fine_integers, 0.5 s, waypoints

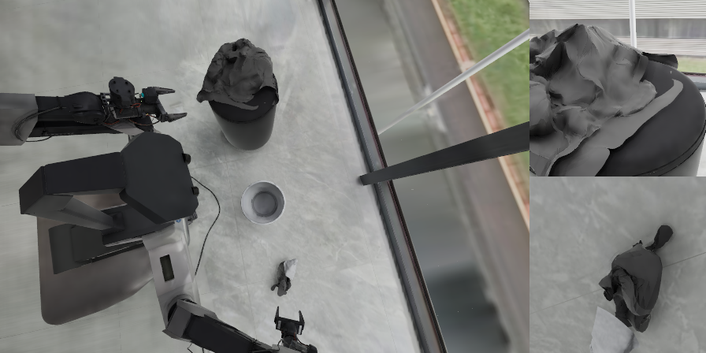R 294 -570 264, 19 25 -95, -88 47 -5, 94. L 145 364 575, 81 20 -55, 19 -98 -8, 95. Camera 331 -94 1205, 5 16 -99, 95 -31 0
29381,-56994,26401,-14741,24232,1693,9381,14471,36353,57496,-26263,-2013,-13938,9500

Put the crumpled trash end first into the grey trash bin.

27910,-56056,11345,-12566,25211,2208,9500,14471,36352,57496,-26263,-2013,-13938,9500
